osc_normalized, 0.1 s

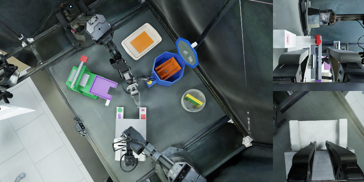R -146 -251 110, -24 -35 -90, -82 57 0, 21. L 18 -89 103, -18 -98 1, 1 1 100, 32. Camera -63 -163 1283, 10 12 -99, 83 -56 1

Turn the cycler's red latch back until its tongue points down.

[-0.003, -0.002, 0.001, 0.000, 0.000, 0.000, 0.39, 0.000, 0.000, 0.000, 0.000, 0.000, 0.000, 0.01]
